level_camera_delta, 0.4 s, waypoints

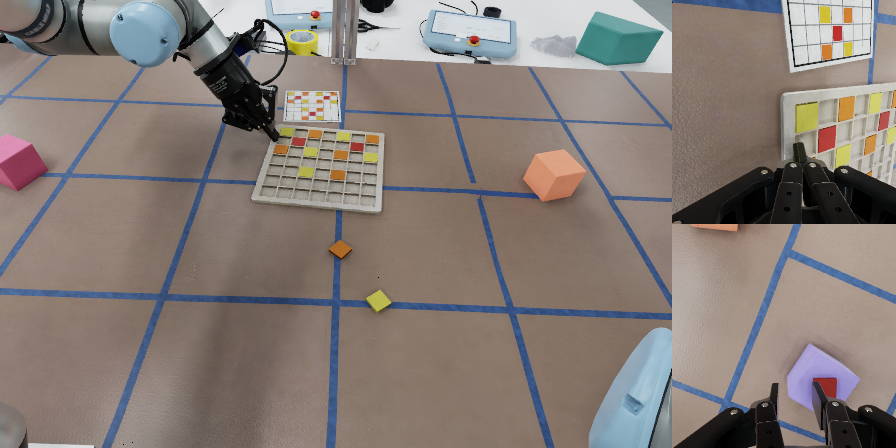R 573 393 383, 0 100 0, 93 0 37, 33. L -105 479 659, 54 84 -5, 83 -55 -9, 0. Camera 500, 3 75 67, 100 -3 0

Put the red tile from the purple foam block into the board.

R544499486501496500499 L499502499499500500501
